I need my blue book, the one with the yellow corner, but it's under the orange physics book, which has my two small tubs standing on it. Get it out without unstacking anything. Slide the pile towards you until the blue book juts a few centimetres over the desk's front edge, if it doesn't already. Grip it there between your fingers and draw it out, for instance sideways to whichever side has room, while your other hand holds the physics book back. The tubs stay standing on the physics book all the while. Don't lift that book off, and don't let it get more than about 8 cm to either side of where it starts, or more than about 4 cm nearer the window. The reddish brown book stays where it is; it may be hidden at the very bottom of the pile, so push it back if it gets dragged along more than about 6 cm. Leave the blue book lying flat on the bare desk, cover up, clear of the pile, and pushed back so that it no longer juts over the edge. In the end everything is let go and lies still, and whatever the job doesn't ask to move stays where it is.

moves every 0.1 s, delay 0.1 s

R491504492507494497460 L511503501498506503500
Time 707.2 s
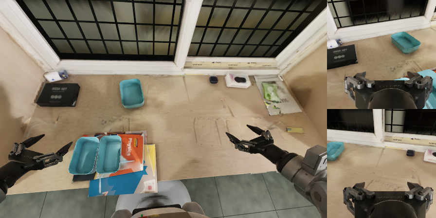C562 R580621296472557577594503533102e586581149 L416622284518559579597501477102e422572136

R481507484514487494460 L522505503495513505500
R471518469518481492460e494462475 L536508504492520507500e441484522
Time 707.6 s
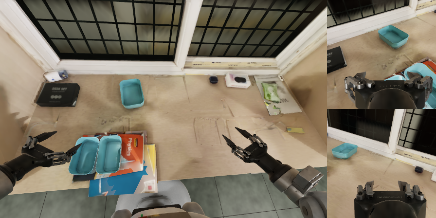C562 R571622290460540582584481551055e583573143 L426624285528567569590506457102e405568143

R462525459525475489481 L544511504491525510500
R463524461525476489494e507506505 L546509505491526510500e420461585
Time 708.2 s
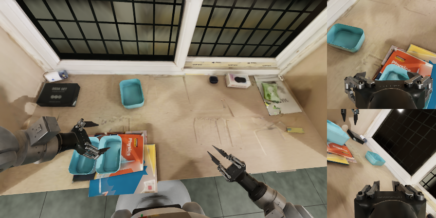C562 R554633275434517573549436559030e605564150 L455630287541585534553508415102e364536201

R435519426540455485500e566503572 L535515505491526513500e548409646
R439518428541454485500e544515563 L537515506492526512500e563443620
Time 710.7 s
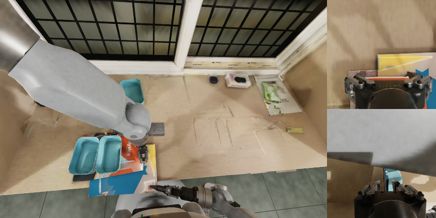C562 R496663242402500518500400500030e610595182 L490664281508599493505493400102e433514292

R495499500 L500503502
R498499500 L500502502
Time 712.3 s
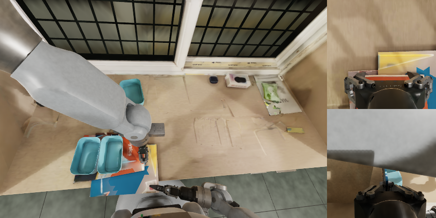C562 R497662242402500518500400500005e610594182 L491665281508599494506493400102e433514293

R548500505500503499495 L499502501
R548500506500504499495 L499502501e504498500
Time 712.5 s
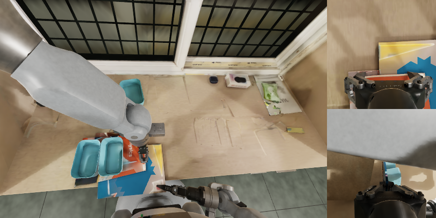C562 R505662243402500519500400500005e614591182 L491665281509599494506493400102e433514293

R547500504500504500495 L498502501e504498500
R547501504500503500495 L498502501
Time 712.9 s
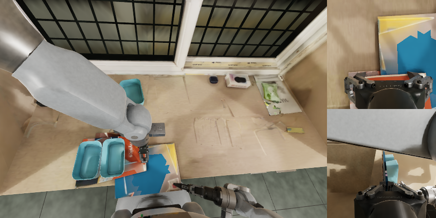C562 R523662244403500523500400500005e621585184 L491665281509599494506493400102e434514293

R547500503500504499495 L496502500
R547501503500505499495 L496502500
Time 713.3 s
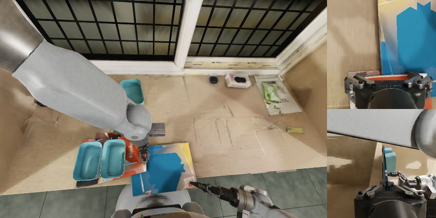C562 R541662245404500528500400500005e626580186 L491665281509599494506493400102e434514293

R548501505500505499495 L496502500
R547501504500505499495 L496502500
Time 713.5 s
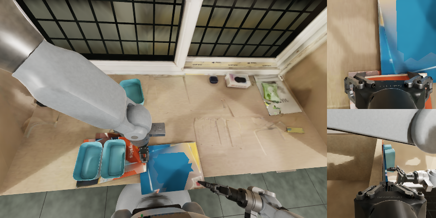C562 R550662246405500531500400500005e628578187 L491665281509599494506493400102e434514293

R538501504500505499495 L496502500
R528502502500503499495e507495508 L496502500
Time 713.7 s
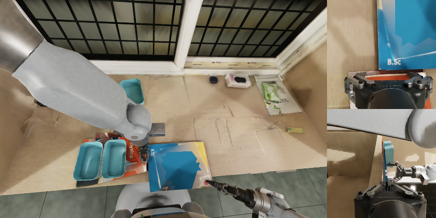C562 R559662247406501534499400500005e629576187 L491665281509599494506493400102e434514293

R513500500e505497508 L496502500
R505500501 L496502500
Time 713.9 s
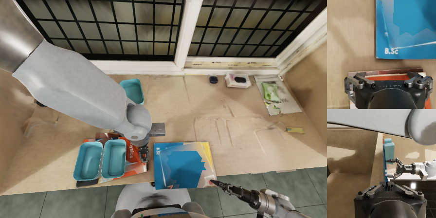C562 R563662247407501536499400500005e630576188 L491665281509599494506493400102e434514293

L496502500
L496502500
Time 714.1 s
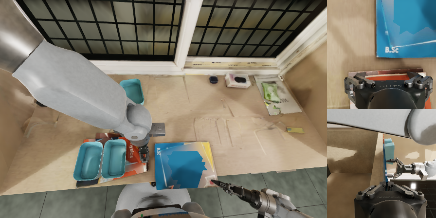C562 R563662247407501536499400500005e630575189 L491665281509599494506493400102e434514293

L496502500
L496502500
L496502500
L496502500
L496502500
L496502500
L496502500
R500499500500500500520 L496495501501500500500
R500499500500500500520 L496489501501500499500
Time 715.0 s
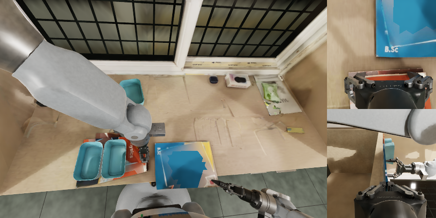C562 R564662248407501536499400500006e630575189 L491665281509599494506494400102e433513292

R500500488496502500517 L498480501501500497500
R501501476491503501505 L499475501501500496500
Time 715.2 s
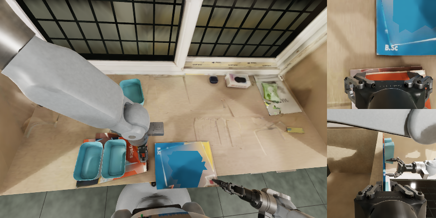C562 R564662248407501537499400501021e631575189 L490662281510599495506494400102e431511291

R495502467479504501500 L497473501501500495500
R489501468472506501500 L497473501501500495500
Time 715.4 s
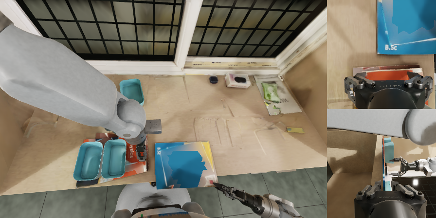C562 R564663243408505540499401510024e631571187 L490657282513599496506495400102e428507289

R479496473466507502500 L494474502502499493500e478474483
R473496481462508502500e519457506 L492474503502499491500e473475479
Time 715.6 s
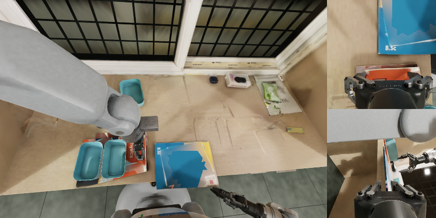C562 R563664238411514543501405532024e634564185 L489651283518598497507496400102e423502286

R469492485462508502500e520458518 L488475502502499492500
R467492483461508503500 L489476503502499492500
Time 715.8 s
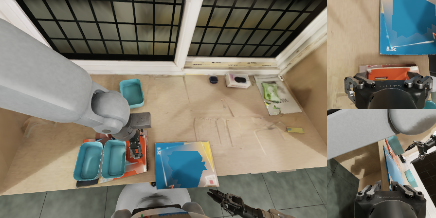C562 R558664236415526545505418557024e638556186 L487646284524597499507497400102e417497282

R463492484461508504500 L489476502502500492500
R461493488461508503500 L488476504502500492500
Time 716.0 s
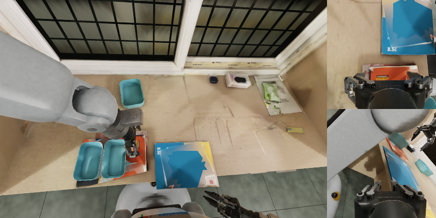C562 R553664234418538542511438577024e641549191 L485641285530596501507498400102e411494277

R456494492462508503500 L491482502501499494500
R452494493462508504500 L494488502501499496500
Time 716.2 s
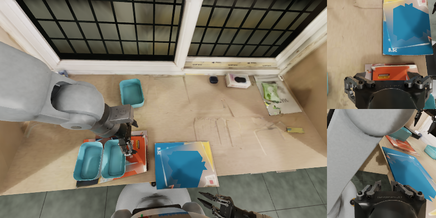C562 R546664233420548536519463591024e643546196 L483636285535594502507499400102e405491272

R460493498472506503500 L498494500
R470492501482504502500 L499498500
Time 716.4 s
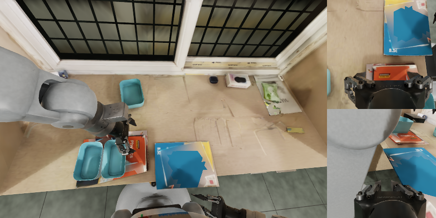C562 R538664231421555528525488596024e644546199 L482634286537593503508500400102e402490269

R485496500491502501500
R493496500
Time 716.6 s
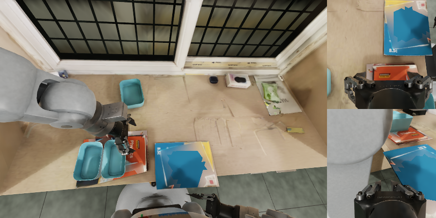C562 R533663232422558523528499596024e644547199 L482634286537593503508500400102e402490269

R498499498
R498499498
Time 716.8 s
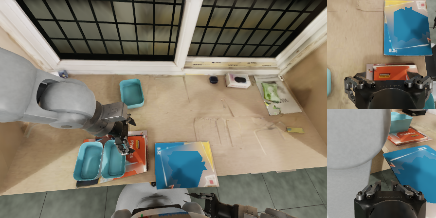C562 R533663232422558523528499596024e644547199 L482634286537593503508500400102e402490268

R498499498
R498499498
R499499498
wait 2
R502500505
R504499511500501501500
R506500521
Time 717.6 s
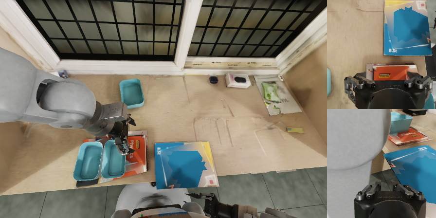C562 R533663232421557523528500596024e644547199 L482634286537593503508500400102e402490268

R506501525
R505500529
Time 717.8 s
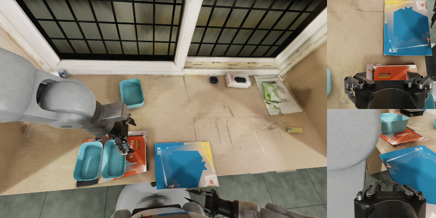C562 R533663236421557523529501596024e644547200 L482634286537593503508500400102e402490268

R505501529
R506501530
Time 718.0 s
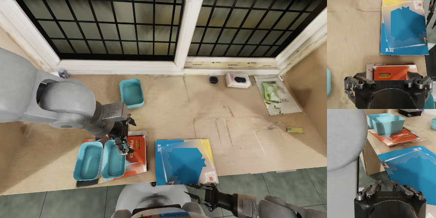C562 R534662241421557523528501596024e644548201 L482634286537593503508500400102e402490268

R506501530
R504500525
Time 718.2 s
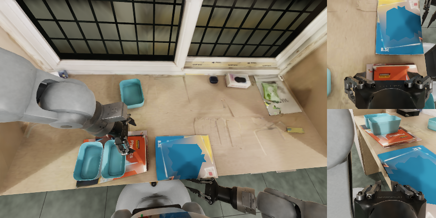C562 R535663246421557523528501596024e644549202 L482634286537593503508500400102e402490268

R504501520
R502501511
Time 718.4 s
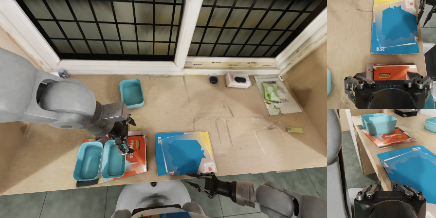C562 R535663250421557523528501596024e643550202 L482634286537593503508500400102e402490268

R502501507
R506491498
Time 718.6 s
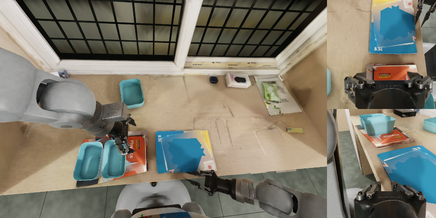C562 R536663252421557523528500596024e644550202 L482634286537593503508500400102e402490268

R511481493
R522468493499508499500
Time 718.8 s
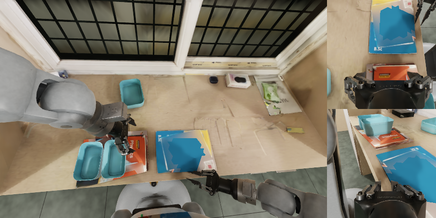C562 R537660252421557525530499595024e645546206 L482634286537593503508500400102e402490268

R531460498499515499500
R533459494497516499500
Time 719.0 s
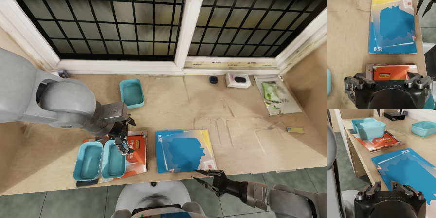C562 R543653254425556534539498592024e646533222 L482634286537593503508500400102e402490268

R537460496496518499500e474452575
R533466499497515499500
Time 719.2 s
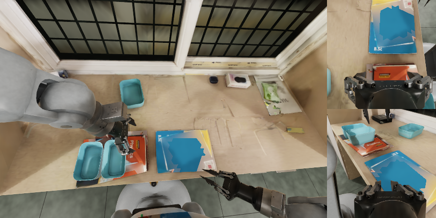C562 R550644255430557543551499586024e642522243 L482634286537593503508500400102e402490268

R525472502498512499500
R513486501499506500500
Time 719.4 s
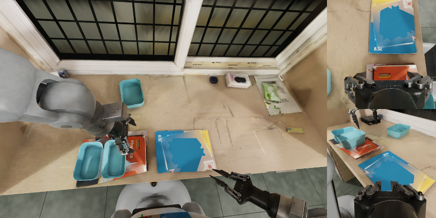C562 R557638255435558549560500580024e638515250 L482634286537593503508500400102e402490268

R502495499e500494497
Re502498494
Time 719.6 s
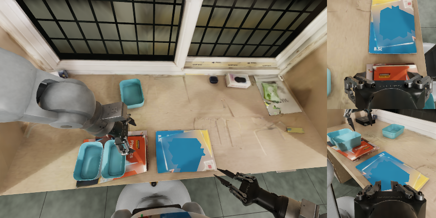C562 R559635255436558551563500578024e637513252 L482634286537593503508500400102e402490268

hold
hold
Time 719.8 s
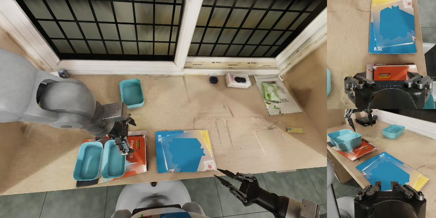C562 R559635255436558551562500578024e637512251 L482634286537593503508500400102e402490268

hold
hold
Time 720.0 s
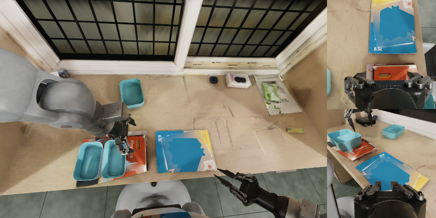C562 R559635255436558551562500578024e637512251 L482634286537593503508500400102e402490268

hold
hold
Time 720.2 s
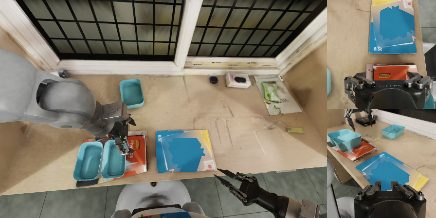C562 R559635255436558551563500578024e637512251 L482634286537593503508500400102e402490268

hold
hold
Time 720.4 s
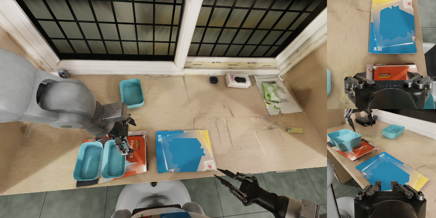C562 R559635255436558551563500578024e637512251 L482634286537593503508500400102e402490268

hold
hold
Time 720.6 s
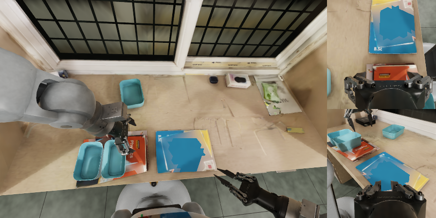C562 R559635255436558551563500578024e637512251 L482634286537593503508500400102e402490268

hold
hold
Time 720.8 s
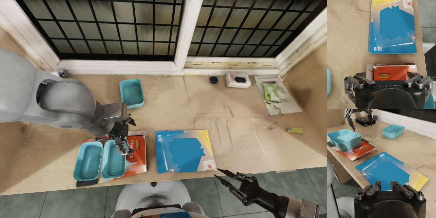C562 R559635255436558551563500578024e637512251 L482634286537593503508500400102e402490268

hold
hold
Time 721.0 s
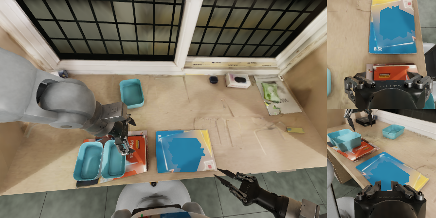C562 R559635255436558551563500578024e637512251 L482634286537593503508500400102e402490268

done
